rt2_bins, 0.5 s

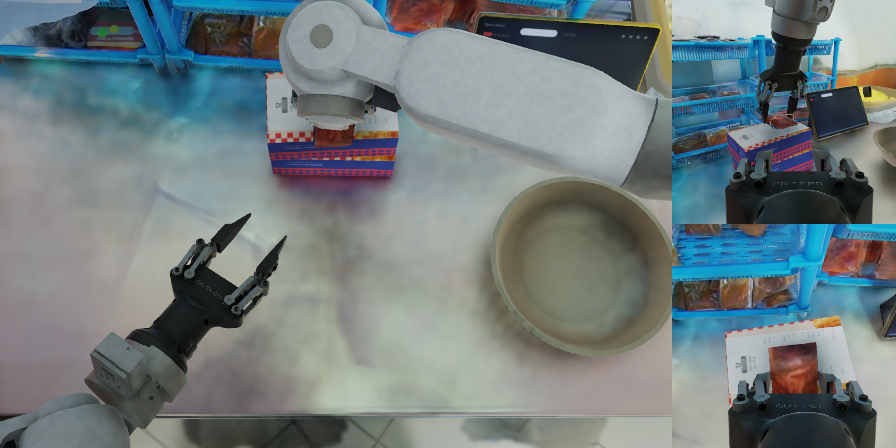R 590 -14 149, 38 -3 -93, -10 -99 -1, 57. L 405 70 180, 81 -53 -24, -55 -84 0, 50. Camera 157 -1 872, 35 -2 -94, -1 -100 2

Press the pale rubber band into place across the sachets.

0 146 132 124 126 118 148 144 123 156 128 125 123 113 67
